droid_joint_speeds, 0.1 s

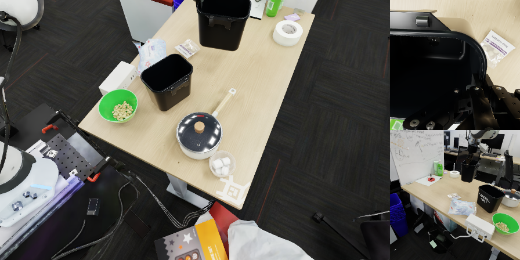R joints -3 45 -1 -64 3 119 -32, 806 -43 296, 19 1 -98, -45 89 -8, 7. Camera 210 -522 781, 34 29 -89, 64 -77 -1

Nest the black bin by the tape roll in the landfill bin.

[-0.04, -0.48, 0.04, -0.47, 0.01, -0.01, -0.30, 1.00]
